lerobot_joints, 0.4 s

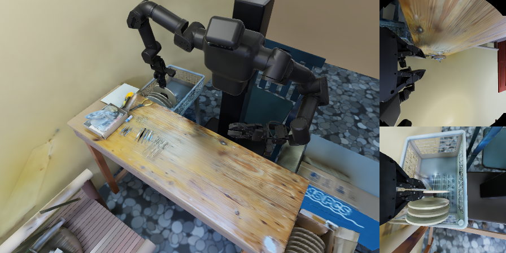R joints 13 -109 83 -117 2 7 1, -70 -526 223, -18 -1 -98, 98 9 -18, 7. L joints 49 29 29 -125 105 66 -27, 205 144 448, 46 -89 1, -1 0 100, 40. Camera 950 409 1343, -54 -37 -75, -56 83 0
{"right_j1.pos": 12.6, "right_j2.pos": -109.3, "right_j3.pos": 82.7, "right_j4.pos": -117.0, "right_j5.pos": 2.1, "right_j6.pos": 7.1, "right_j7.pos": 1.2, "right_grip.pos": 7, "left_j1.pos": 49.0, "left_j2.pos": 28.8, "left_j3.pos": 28.7, "left_j4.pos": -124.9, "left_j5.pos": 105.4, "left_j6.pos": 66.4, "left_j7.pos": -26.7, "left_grip.pos": 37}

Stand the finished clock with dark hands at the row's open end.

{"right_j1.pos": 12.8, "right_j2.pos": -109.1, "right_j3.pos": 82.8, "right_j4.pos": -116.6, "right_j5.pos": 2.3, "right_j6.pos": 7.1, "right_j7.pos": 0.7, "right_grip.pos": 0, "left_j1.pos": 49.0, "left_j2.pos": 28.8, "left_j3.pos": 28.7, "left_j4.pos": -124.9, "left_j5.pos": 105.4, "left_j6.pos": 66.4, "left_j7.pos": -26.7, "left_grip.pos": 37}
